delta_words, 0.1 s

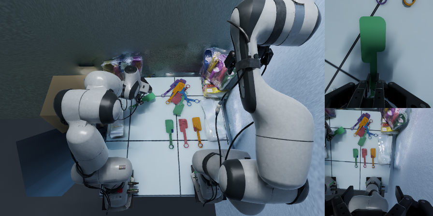R 293 569 463, 0 100 0, 100 0 7, 90. L -177 1122 654, 0 100 0, 56 0 -83, 15. Camera 1183, -1 88 48, 100 1 0

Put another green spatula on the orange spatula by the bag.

R right 0 tipaway 0 L right 1 tipaway 0 close 15
